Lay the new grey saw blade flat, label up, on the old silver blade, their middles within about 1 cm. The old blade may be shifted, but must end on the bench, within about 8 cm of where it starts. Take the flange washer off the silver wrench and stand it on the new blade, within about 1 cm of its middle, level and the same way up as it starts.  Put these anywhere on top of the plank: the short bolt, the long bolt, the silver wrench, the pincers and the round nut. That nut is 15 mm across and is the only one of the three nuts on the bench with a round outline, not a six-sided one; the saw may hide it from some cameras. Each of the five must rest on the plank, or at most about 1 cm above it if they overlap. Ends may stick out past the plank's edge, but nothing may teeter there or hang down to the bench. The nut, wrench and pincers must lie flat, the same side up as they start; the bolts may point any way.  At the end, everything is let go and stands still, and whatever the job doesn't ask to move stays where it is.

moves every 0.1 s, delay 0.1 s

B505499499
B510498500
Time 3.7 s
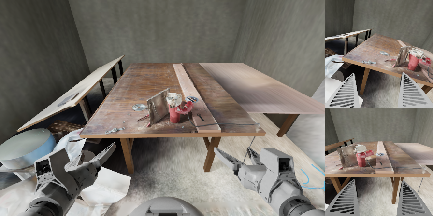C533 R566603336498537593600503502119e548562174 L437602335498537593595472513120e455561173 E500533

B514497500
B518495499
B519494500
B520493500
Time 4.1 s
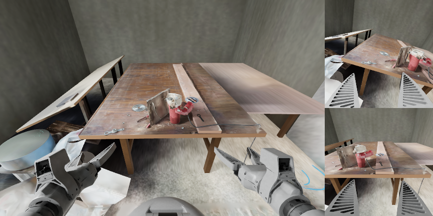C533 R567604338496537593600503503119e551563176 L438603335497537593595472514120e458562173 E500533

B520493499
B520493499
B520493500
B520493500
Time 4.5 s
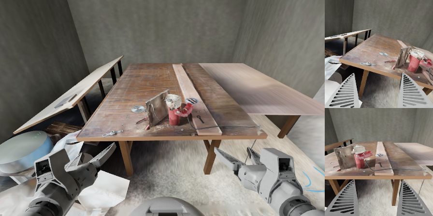C534 R568604341497537593600503502119e551563179 L439603340498537593595472513120e458562177 E500533

B520493499
B521493500
B521493500
B521493499
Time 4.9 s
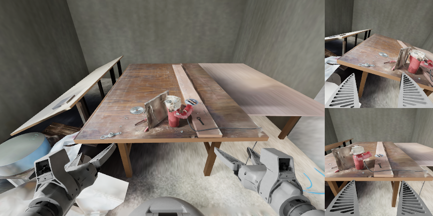C533 R567604338496537593600503503119e551563175 L439603335497537593595472514120e459562173 E500533

B520493500
B520493500
B520493500
B520494500
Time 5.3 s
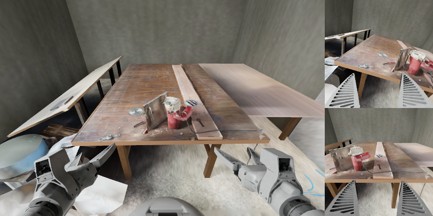C533 R565606340496537593600503503119e550565177 L437605336497537593595472515120e457564174 E500533

B520494499
B520493499
B520493500
B521493500
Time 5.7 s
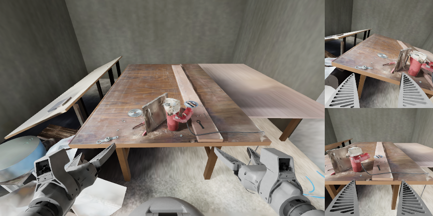C533 R569601340496537593600503503119e553560178 L440600338497537593595472514120e460559175 E500533

B521493500
B521493499
B520493499
B520493500
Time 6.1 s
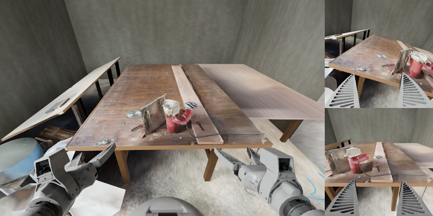C533 R568604337497537593600503502119e551563175 L439603335498537593595472514120e459562173 E500533

B520493500
B520493500
B520493499
B521493499
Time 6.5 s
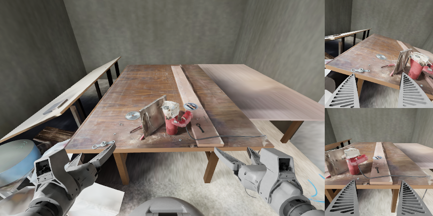C534 R569607337497537593600503502119e551566175 L440606336498537593595472513120e458565173 E500533

B521493500
B521493500
B520493500
B520493500
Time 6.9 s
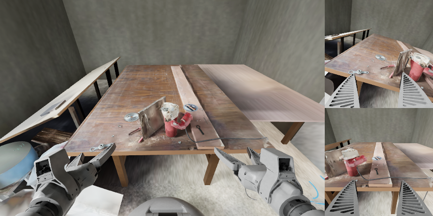C533 R565602337496537593600503503119e549561175 L437601335497537593595472514120e456560173 E500533

B520493499
B520493499
B520493500
B520493500
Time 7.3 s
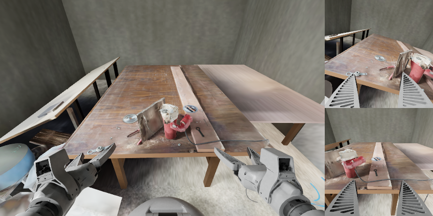C532 R568604339497537593600503503119e551563177 L439603337497537593595472514120e459562174 E500533

B520493499
B521493500
B521493500
B521493500
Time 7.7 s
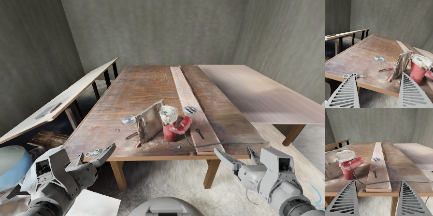C533 R563605334497537593600503502119e546564172 L434604333498537593595472513120e453563170 E500533

B521493499
B520493499
B520493500
B520493500
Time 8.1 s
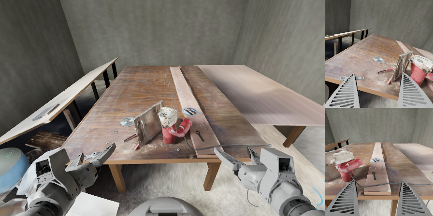C533 R566605337497537593600503502119e549564175 L438604336498537593595472513120e456563174 E500533

B520493500
B520493499
B516495500
B511496500
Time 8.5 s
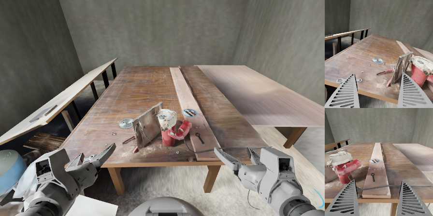C532 R570603338497537593600503502119e553562175 L441602336498537593595472514120e460561174 E500533

B507497500
hold
hold
hold
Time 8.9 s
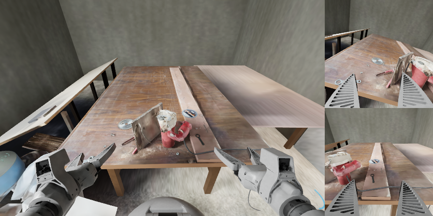C533 R570604334496537593600503503119e555563172 L441603331497537593595472515120e462563169 E500533

hold
L499502503498503503460
L497504505496506506460
L497504510494510509460e454527516
L497505514493513512460e441534526
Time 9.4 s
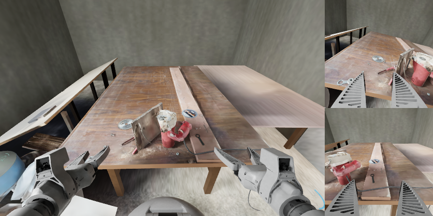C533 R570604334496537593600503503119e555563172 L439605332499542591597478511071e456567172 E500533

L496507519492518517465
L495507521491522519488
L492509524491526522500
L490511526491529524500
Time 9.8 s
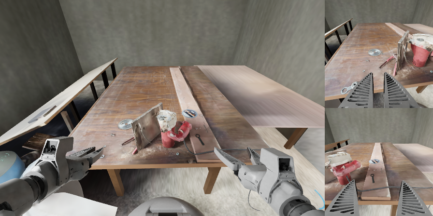C533 R570604334496537593600503503119e555563172 L437610337511555583599501486030e427576187 E500533

L488513526492530525500e403448560
L486514525492531525500e419430558
L489516523492533524500
L486516523493533524500
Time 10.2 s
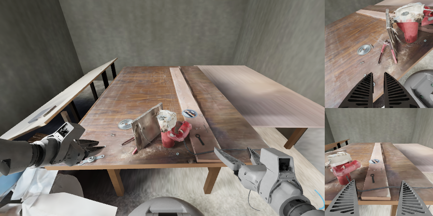C533 R570604334496537593600503503119e555563172 L433616347524570567579527444030e393559211 E500533

L487517522494533523500
L488516523494533523500
L490517522494533522500
L489513525494534521500
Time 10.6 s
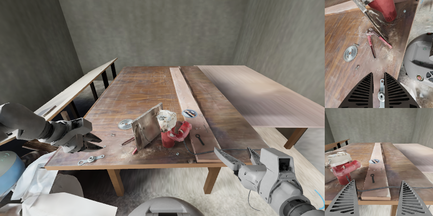C533 R570604334496537593600503503119e555563172 L428623355527584547533537413030e382536234 E500533

L489510526494534520500
L484494539498533519500
L488491544497536519500e508548563
L493495547494542521500e514530583
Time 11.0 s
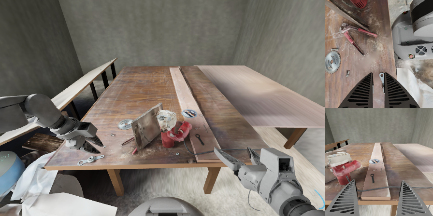C533 R570604334496537593600503503119e555563172 L424633356522593528496530405030e383529254 E500533

L499495550492545522500e521505598
L497493552492547524500e530480608
L492489551492546525500e536464608
L486484550492545526500e542453606
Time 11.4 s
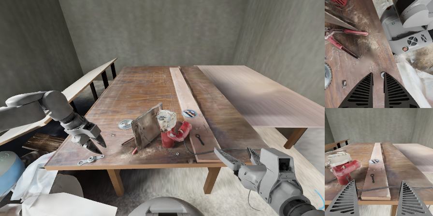C533 R570604334496537593600503503119e555563172 L425640361521597515470521407030e386536268 E500533

L480478547494540525500e544449595
L475474545495535523500e545449582
L474469542498527519500e539453562
L479468537501517513500e530463541
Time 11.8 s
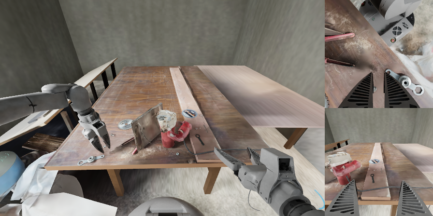C533 R570604334496537593600503503119e555563172 L424644366507600499437503423030e394531290 E500533

L495472530504506504500
L501490511
L501497503
L500499502
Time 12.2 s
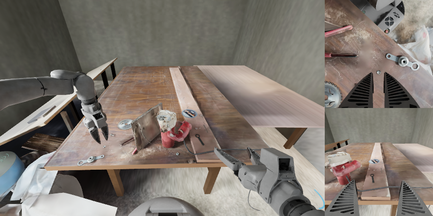C533 R570604334496537593600503503119e555563172 L420637374499600500429499430030e401523299 E500533

hold
hold
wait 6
L499505501
L497512502
